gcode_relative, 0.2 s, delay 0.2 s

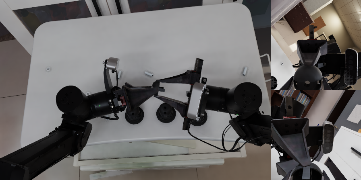R 298 57 182, 12 97 19, 86 -20 48, 35. L 296 74 181, 26 -96 6, -51 -9 85, 35. Camera 0 11 849, 40 14 -90, 5 -99 -13

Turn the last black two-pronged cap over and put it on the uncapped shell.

T1 G91 G1 X0.0 Y-3.5 Z-8.4 A-3.8 B0.4 C1.4 S49.5
T2 G91 G1 X0.0 Y-2.5 Z-5.5 A2.3 B0.8 C0.1 S0.0
